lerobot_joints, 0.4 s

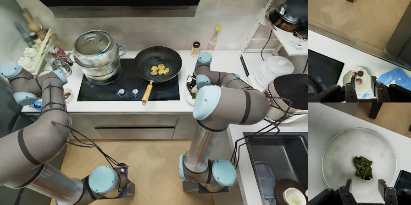R joints 78 -70 108 -128 -90 -30, 569 -264 67, 1 1 -100, -30 95 0, 57. L joints 117 -77 99 -123 -96 7, 491 649 194, 21 0 -98, -33 94 -7, 34. Camera -97 48 1067, 50 -2 -87, -5 -100 0
{"right_j1.pos": 77.9, "right_j2.pos": -70.3, "right_j3.pos": 108.2, "right_j4.pos": -128.3, "right_j5.pos": -89.8, "right_j6.pos": -29.5, "right_grip.pos": 65, "left_j1.pos": 116.9, "left_j2.pos": -76.8, "left_j3.pos": 99.4, "left_j4.pos": -123.2, "left_j5.pos": -95.6, "left_j6.pos": 6.8, "left_grip.pos": 39}

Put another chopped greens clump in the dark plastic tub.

{"right_j1.pos": 76.4, "right_j2.pos": -70.1, "right_j3.pos": 113.6, "right_j4.pos": -135.7, "right_j5.pos": -88.2, "right_j6.pos": -37.5, "right_grip.pos": 57, "left_j1.pos": 116.9, "left_j2.pos": -76.8, "left_j3.pos": 99.4, "left_j4.pos": -123.2, "left_j5.pos": -95.6, "left_j6.pos": 6.8, "left_grip.pos": 39}
